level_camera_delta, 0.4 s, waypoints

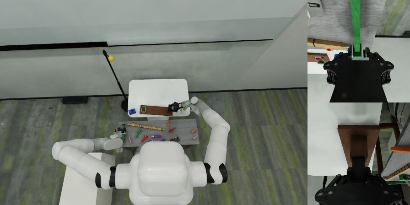R 127 1270 463, -70 71 5, -7 0 -100, 24. L -291 1279 290, -3 84 54, -100 0 -5, 29. Camera 1368, -2 93 38, 100 2 0

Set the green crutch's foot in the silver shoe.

R500500500500500500476 L501533513500500500501
